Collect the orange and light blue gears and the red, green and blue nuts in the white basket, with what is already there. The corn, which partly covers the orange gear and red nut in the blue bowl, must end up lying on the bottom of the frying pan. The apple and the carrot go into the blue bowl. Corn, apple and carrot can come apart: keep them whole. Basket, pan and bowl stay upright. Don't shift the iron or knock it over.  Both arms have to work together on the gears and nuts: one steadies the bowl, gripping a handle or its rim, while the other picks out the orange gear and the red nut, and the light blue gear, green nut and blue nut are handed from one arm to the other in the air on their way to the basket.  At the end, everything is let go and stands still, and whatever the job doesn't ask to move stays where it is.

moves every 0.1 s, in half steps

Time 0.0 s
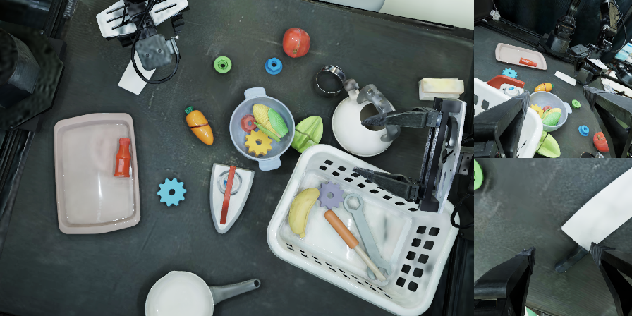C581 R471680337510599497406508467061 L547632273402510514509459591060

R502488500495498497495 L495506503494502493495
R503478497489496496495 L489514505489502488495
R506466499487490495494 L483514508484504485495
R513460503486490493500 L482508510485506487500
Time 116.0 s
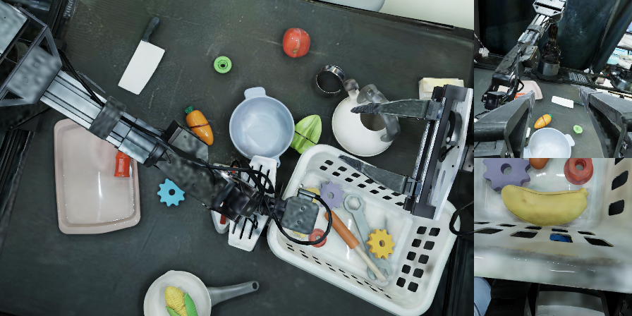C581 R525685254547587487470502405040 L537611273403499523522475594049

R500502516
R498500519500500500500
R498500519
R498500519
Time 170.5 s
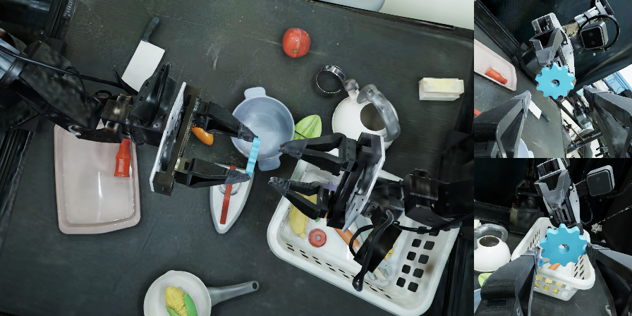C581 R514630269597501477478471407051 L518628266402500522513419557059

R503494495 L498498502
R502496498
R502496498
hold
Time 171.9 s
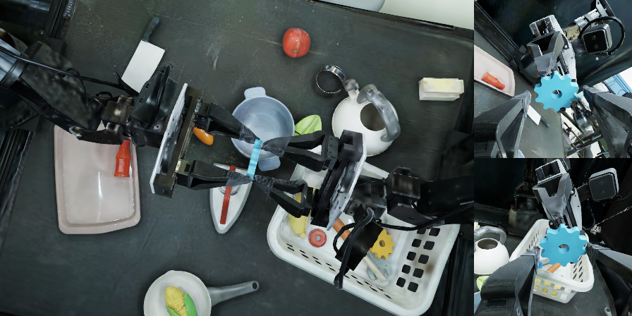C581 R514630268597500476477472407051 L512627267402499522513419557059

L487502505
L493500504
hold
hold
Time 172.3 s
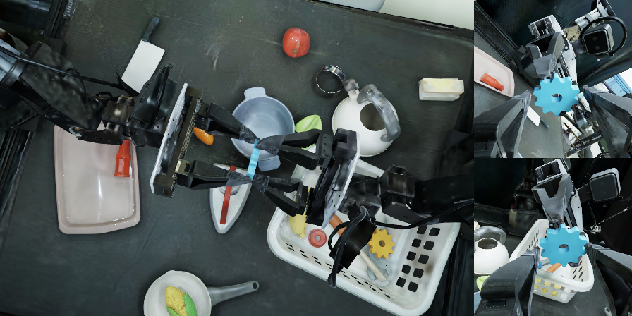C581 R514630268597500476477472407051 L511627267402499522513419557059

hold
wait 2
L496500501
L491500504
L493502504
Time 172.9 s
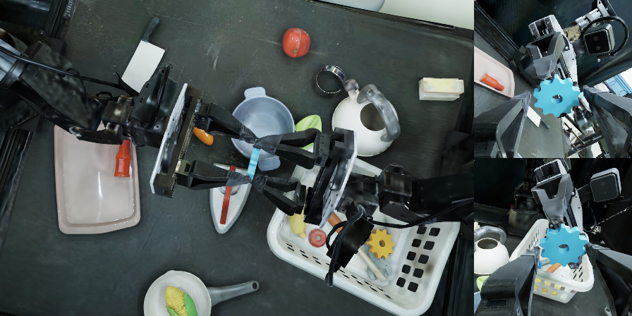C581 R514630268597500476477472407051 L510627268402499522513419557059

hold
hold
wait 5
L500500500498500500495
L500498500498500500495
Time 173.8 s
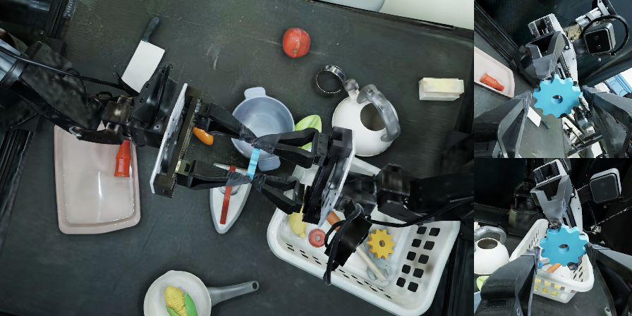C581 R514630268597500476477472407051 L510627268402500522513419557056

L500500500500500500494
L500502500500500500494
L502500500500500500494
L500498500500500500494
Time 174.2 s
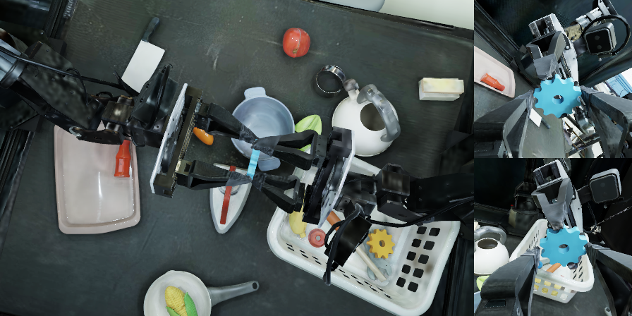C581 R514630268597500476477472407051 L510627268402500522513419558051

L500498500500500500495
L500498500500500500495
L502500502500500500507
L500498498
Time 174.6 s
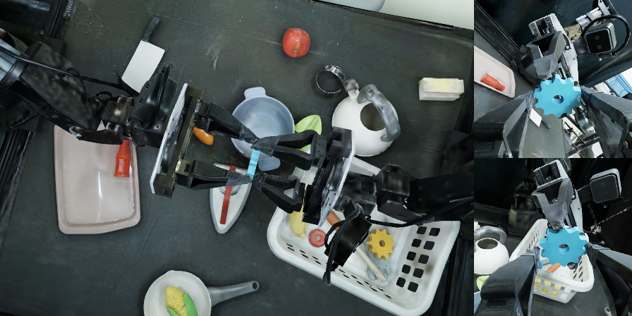C581 R514630268597500476477472407051 L510627268402500522513419558051

hold
hold
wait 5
R500500498500500500514
R498500498500500500510
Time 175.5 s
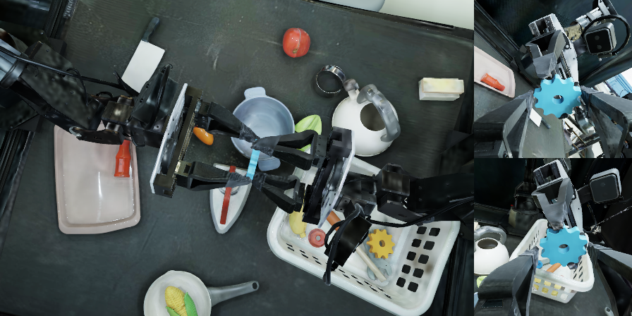C581 R514630268597500476477472407056 L510627268402500522513419558051

R498500498500500500507
hold
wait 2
R490504502502502502500 L512504497500498498500
R483506508505502505500 L523506493499496494500
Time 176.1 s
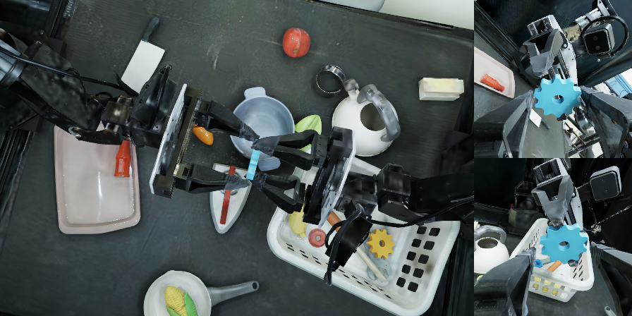C581 R513630268597501476477472407060 L510627268402500521513419558051

R477506509508504507500 L532512489496496493500
R474508512508504507500 L536520488497494488500
R472510514508504507500 L537524483497492488500
R480506513507502505500 L530520487498494490500
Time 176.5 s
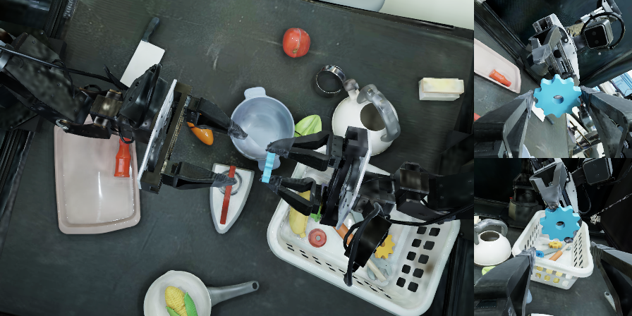C581 R509631269596506473476476406060 L515627267402504519508420560051

R487512513510502506500 L527526484499492488500
R491516514512502510500 L526532480498490484500
R492520518513504513500 L528536479498488482500
R493520524513502513500 L528536479498488482500
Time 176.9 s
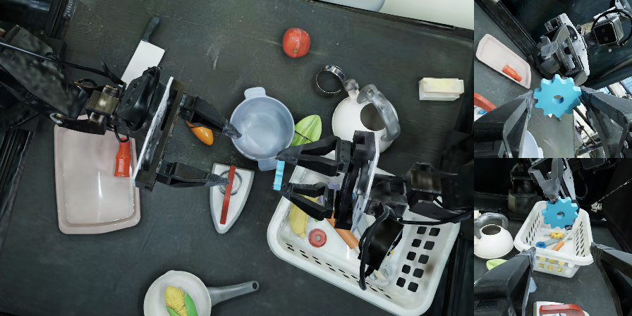C581 R507634270595513471474481405060 L519630264402511513499421561051

R495518522512502510500 L525534482497490484500
R494518520512502510500 L526534486496492482500
R494520520513502511500 L528534486498492482500
R493520522513502511500 L529538485498490480500
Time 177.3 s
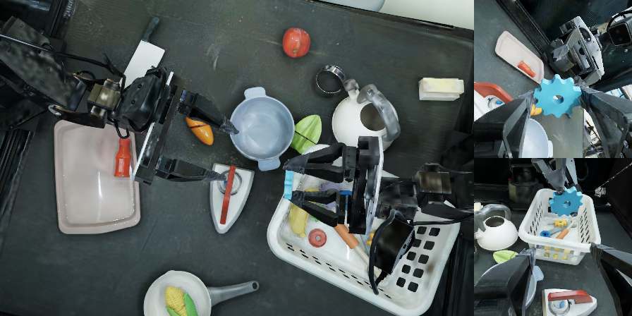C581 R506637272593521470472487405060 L523633261402519507489422562051

R493520522513504513500 L528538488498490480500
R495518522513502511500 L526536490498492482500
R497518521513502511500 L526536490498494482500
R494518520513504511500 L526538490498492480500
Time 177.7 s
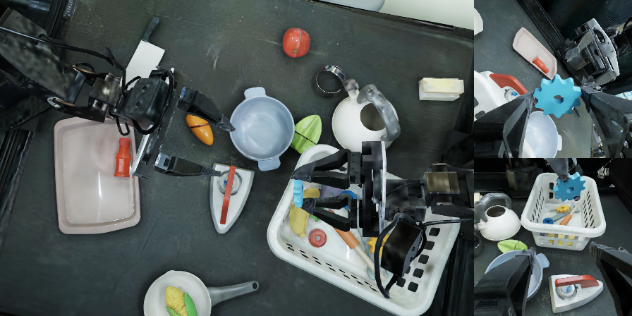C581 R504641274590531469470493405060 L526637258404528501479424562051

R497516521513504511500 L528540488500492480500
R497516521512502510500 L530540489500492480500
R500510518510502508500 L526536490500494482500
R500508516510502508500 L526536490500494482500
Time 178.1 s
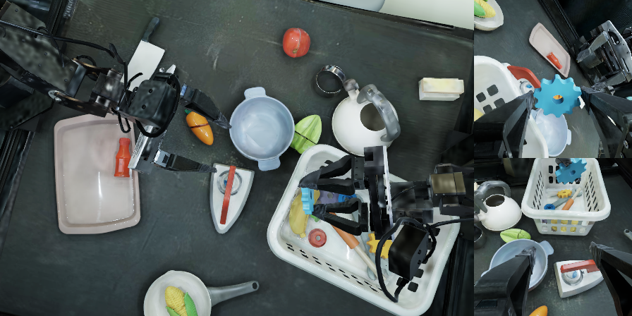C581 R503645276586539469466499406060 L530640256407536497469427561051

R500508518510504510500 L528538488500492480500
R500508518510504510500 L530542487499492478500
R500508518512504510500 L530542487501492477500
R502504516510502508500 L525536492500494482500
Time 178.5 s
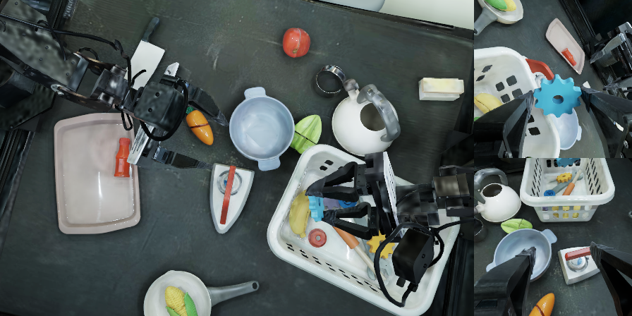C581 R501649277582548469462505408060 L534644253411545492459430559051

R502504516508502508500 L526536490502494481500
R502508518508502510500 L528536490502494479500
R500508520510504510500 L530540487501492477500
R500510520513504511500 L530540487503492477500
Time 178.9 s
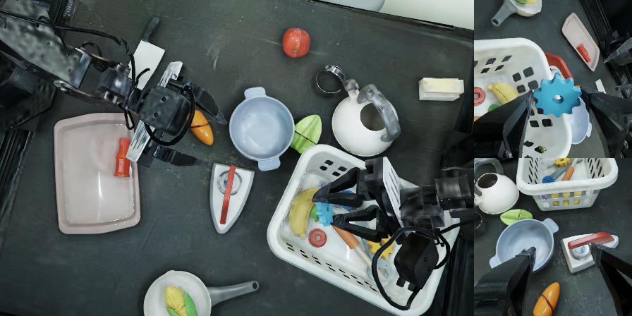C581 R500652279577556470458509410060 L538648251417554489450434556051

R504502518508502508500 L520530489500494484500
R502506516508502508500 L521528491502494483500
R502510516508504510500 L524528487502492481500
R500514518511504514500 L527530484501492477500
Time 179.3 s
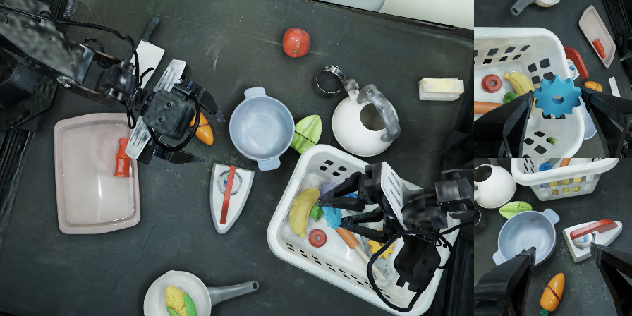C581 R499654281572562471453514413060 L542653250423563487441439553051

R500516518509502514500 L523526483502492479500
R500518520510504516500 L522526481503490479500
R498520521512506516500 L522526481505490476500
R498520521512504518500 L524530480505490474500
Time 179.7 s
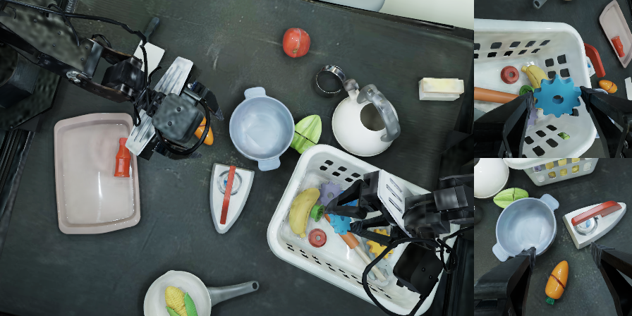C581 R497657283565571473447516417060 L546656248432571485432445549051

R500516516509504514500 L521528483503492479500
R500516518511504514500 L523526485503490479500
R500518520512504516500 L525528482505490476500
R498520521515506519500 L527530482506488474500
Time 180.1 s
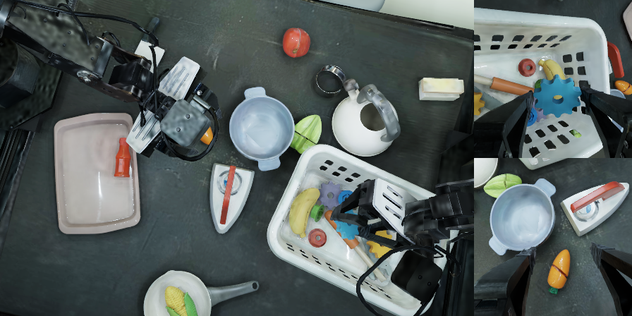C581 R496661285556579476441518421060 L550659246442580483423453543051

R502514516511504514500 L519526483504492481500
R500516516509506514500 L519524485505492478500
R498516519512508516500 L523528485507490476500
R497520523513508520500 L527530484508488474500
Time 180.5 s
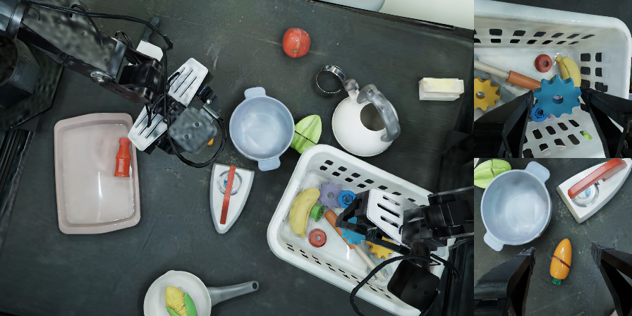C581 R494664287547586479434518427060 L553663244452586484416461538051

R497520521515508521500 L527530482508488472500
R497522521515508523500 L527528482510488471500
R496518519513508522500 L527528484510488471500
R496520519513508522500 L523528485510488473500
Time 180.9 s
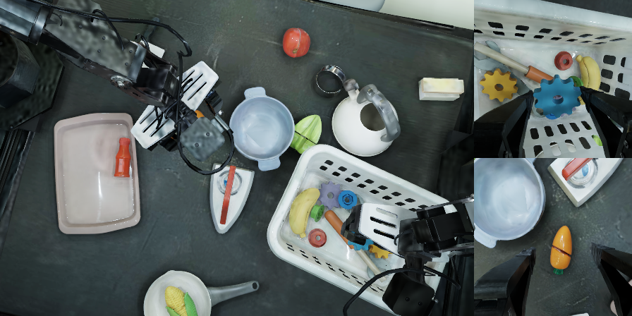C581 R493668289533593485427515434060 L558667241467593486409472530051

R497520521513508522500 L522528487510490473500
R497518521513508522500 L520530489510490473500
R500510516507504513500 L515522493508494480500
R500508516507504513500 L511520493508494482500
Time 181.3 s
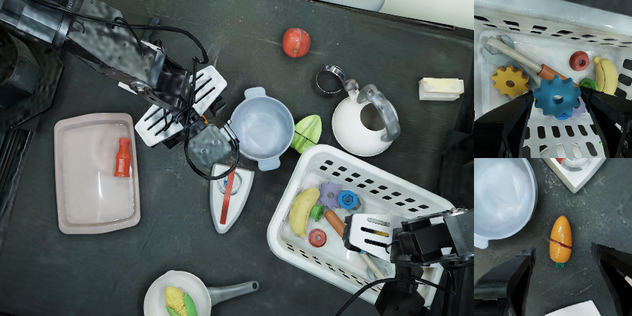C581 R491672291522597490421511440060 L560670240480597490405483525051

R498510517507504515500 L511522495508494482500
R500512518507504515500 L511524493510494479500
R499510515507504515500 L511524495510496479500
R501506514507502511500 L511518495507496484500
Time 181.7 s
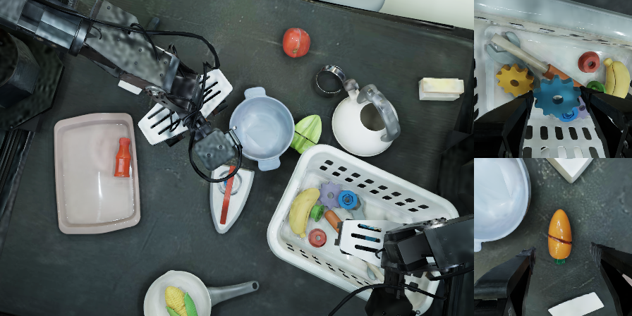C581 R490674293513599494417507445060 L561673240489599495403491522051

R501504512504500507500 L507516496504496489500
R502502510503500505500 L505516497502498491500
R502500510501500506500 L505518497503496493500
R502500508501500506500 L507518496503496493500
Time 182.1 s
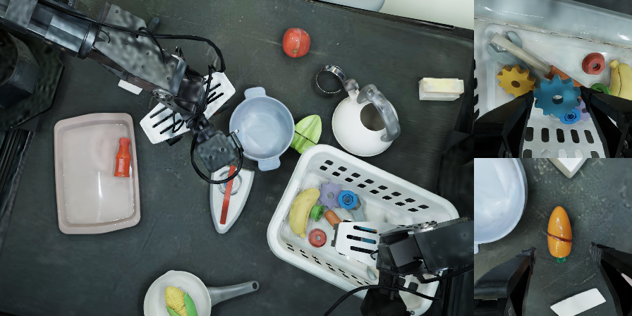C581 R490675294509600496415505447060 L561675240493600496403494522051

R504500509503498505500 L505516497503496493500
R502500510503498505500 L506516499503498493500
R502500508 L506516499503498493500
R502500508501498504500 L508516498503498493500
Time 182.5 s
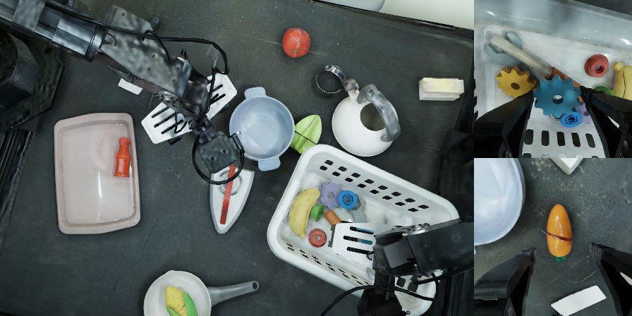C581 R489676294506600498415504448060 L561677240495600497402496521051

R502502508501500506500 L508516498503496493500
R502500508501500506500 L507516496503496493500
R502500510503498505500 L505516497503496493500
R502500510503498505500 L505518497503498493500
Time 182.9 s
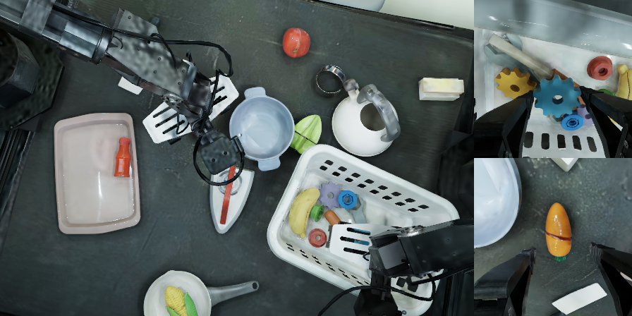C581 R489677295502600499413501450060 L561678240498600498402498521051

R502498508 L505516497503498493500
R504498507 L505512497
R503496505 L508508498
R503498505 L508506498
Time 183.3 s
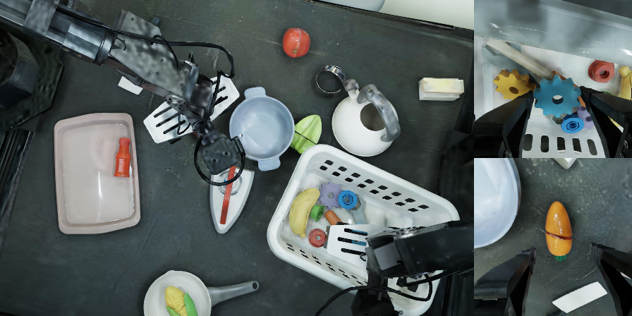C581 R489677295501600500413501450060 L561680240499600499402499521051

R506496507 L507506496
R503496503 L506504499
R503498503 L504504499
hold
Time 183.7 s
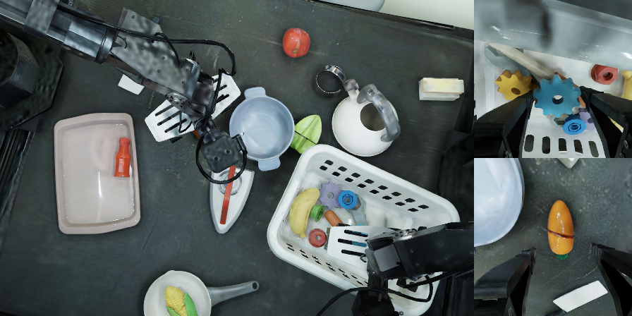C581 R489677296501600500414501450060 L562680239500600499402500520051

hold
hold
hold
hold
R500508500500498502495 L500500500500500500514
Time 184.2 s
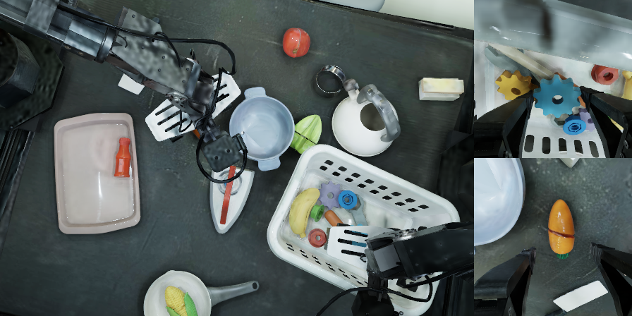C581 R489677296501600500414501449059 L562680239500600499402500520053

R500514498500498502495 L500500500500498502509
R500516498500496500494 L502500500500498500506
R501516496500496498495
R500516498
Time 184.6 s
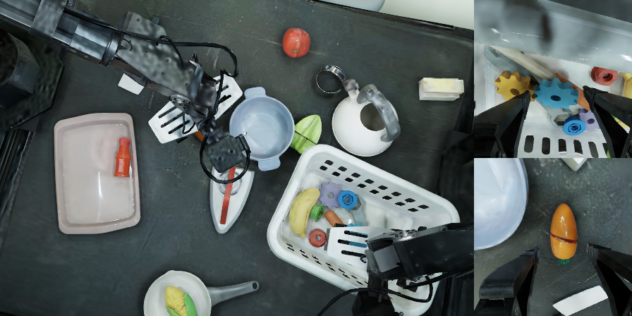C581 R490679295502600500415501447052 L562680239500600499402500520059

R494518499
R492518500
R490518500
R490518500
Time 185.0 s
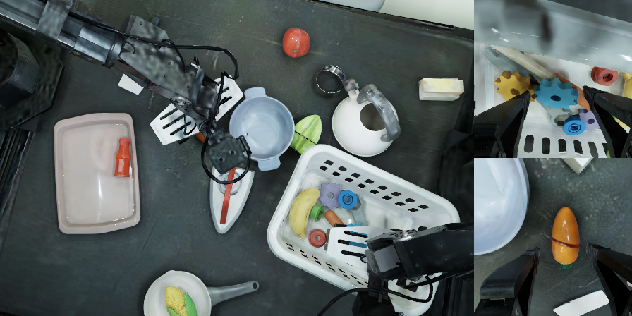C581 R491681295502600500415502447052 L562680239500600499402500520059

R490518500
R492518500
R492516500
R490516500
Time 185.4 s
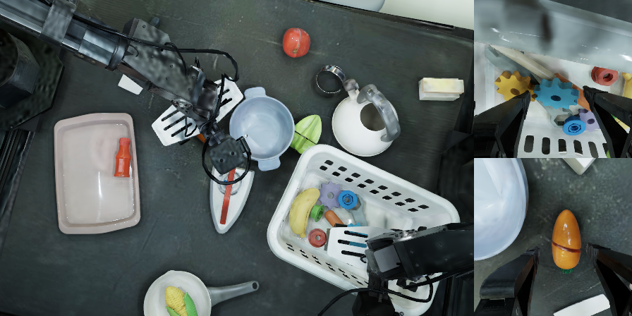C581 R491683295502600500415502447052 L562680239500600499402500519059

R488516501
R490516500
R490516500
R490518500
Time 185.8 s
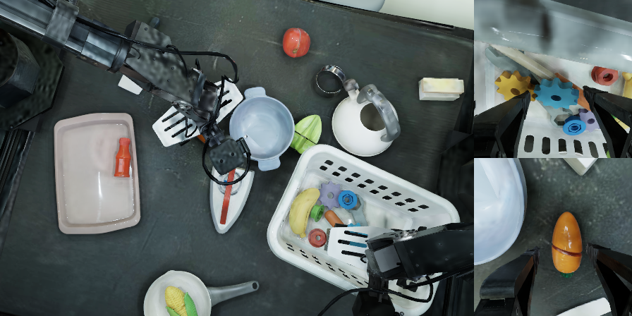C581 R491684295502600500415502447052 L562680239500600499402500519059

R488514501
R490510500
R492506500
R490508502
R490506500
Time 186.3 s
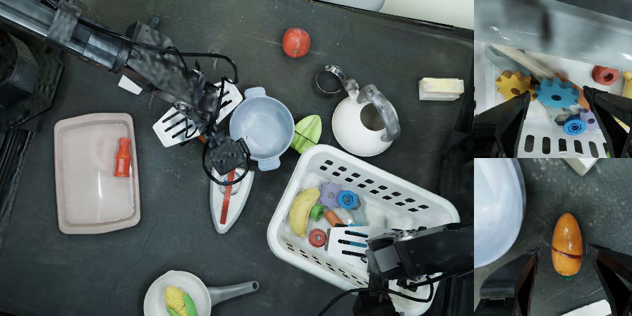C581 R491685295502600500415501447052 L562680239500600499402500519059

R490506500
R494504499
R496502499
hold
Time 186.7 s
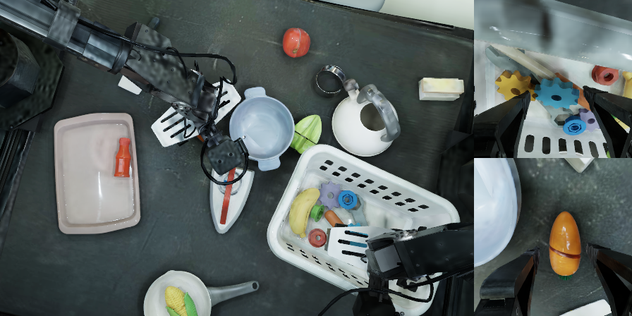C581 R490686296501600500415501447052 L562680239500600499402500519059

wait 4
R500500500500500500495
R500502500500500502495
R500500500500500500494
R500498500500500500494
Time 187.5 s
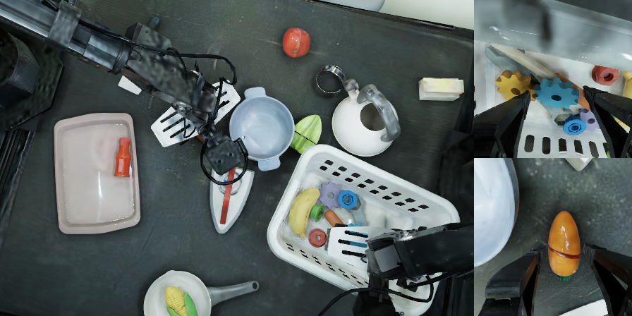C581 R489686296500600500415501447044 L562680239500600499402500519059

R502498500500500500494
R502498500500500500494
R502498500500500500494
R502498500500500500494
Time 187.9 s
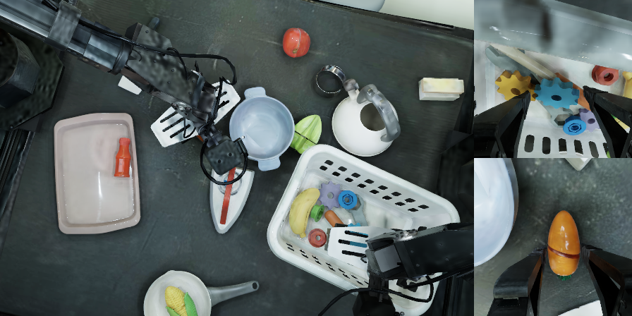C581 R489686296500600500415500447036 L562680239500600499402500519059

R502498500500500498494
R502498500500500498494
R502498500500500498494
R502498500500500500495
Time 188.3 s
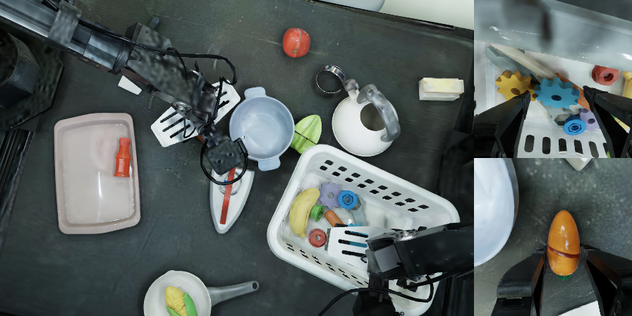C581 R489686296500600500415500447033 L562680239500600499402500519059

R502498500500500500495
R506454499500500498507 L500458500
R506414499 L500414502
R524400497500512490500 L496400499
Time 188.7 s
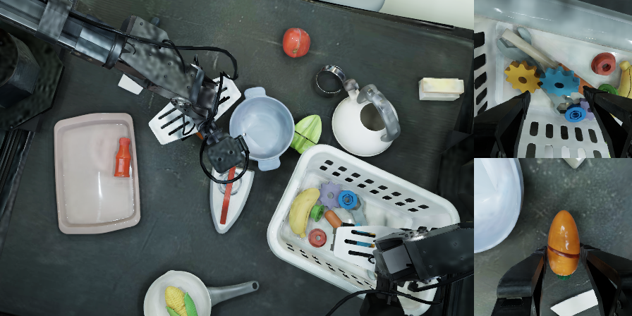C581 R490679296500600500415500447033 L563672240501600500402501519059

R540410497500522482500 L491410498
R554430496503532479500 L489428498
R566438493505534476500 L489436498
R574442494505534476500 L492440500
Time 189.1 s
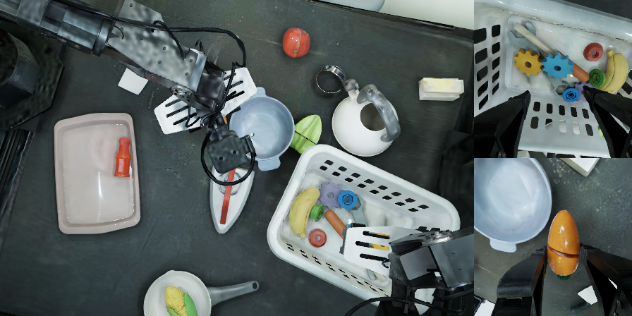C581 R498668296510599501409510461033 L563662239501600500402501519059

R578442491507536476500 L490440500
R554462494505524485500 L490460500
R525484494503510493500 L490476500
R509498496 L489486498
